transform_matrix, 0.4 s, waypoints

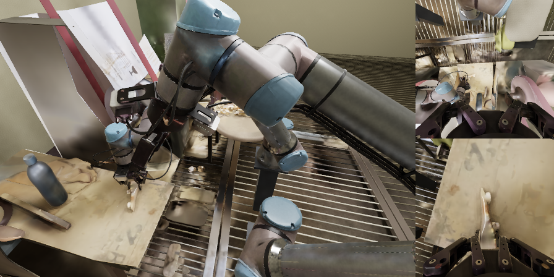R 579 107 14, 0 0 -100, 96 29 0, 40. L 327 314 446, 47 1 -88, 2 100 2, 87. Camera 112 627 768, 20 -76 -62, -97 -24 -1
right matrix: -0.286 0.958 -0.002 0.579 0.958 0.286 -0.004 0.107 -0.003 -0.003 -1.000 0.014; gripper: 0.040
left matrix: -0.884 0.021 0.467 0.327 0.029 1.000 0.010 0.314 -0.466 0.022 -0.884 0.446; gripper: 0.087

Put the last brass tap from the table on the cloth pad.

right matrix: -0.283 0.959 -0.003 0.578 0.959 0.283 -0.004 0.106 -0.003 -0.004 -1.000 0.031; gripper: 0.000
left matrix: -0.884 0.021 0.466 0.327 0.029 1.000 0.010 0.314 -0.466 0.022 -0.884 0.447; gripper: 0.088
